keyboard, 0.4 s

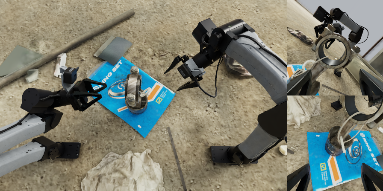R 106 495 215, -74 56 -37, -60 -29 75, 78. L -156 459 162, 98 -13 15, 2 -65 -76, 72. Camera 717, -1 95 30, 100 2 0

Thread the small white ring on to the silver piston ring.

-
